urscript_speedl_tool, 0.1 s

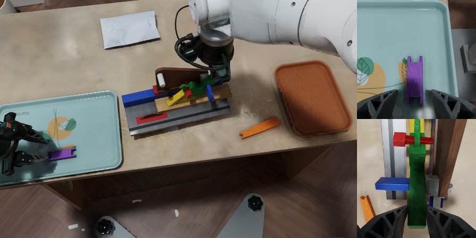R 95 676 452, 7 100 2, -26 0 97, 18. L -341 762 282, 53 85 10, 18 0 -98, 36. Camera 824, 0 90 43, 100 0 0

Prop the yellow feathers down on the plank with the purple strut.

speedl(in_tool([0.000, 0.000, 0.000, 0.00, 0.00, 0.00]), a=5) # right
rq_move(255) # right
speedl(in_tool([0.022, 0.009, 0.026, -0.04, -0.02, 0.07]), a=5) # left
rq_move(137) # left
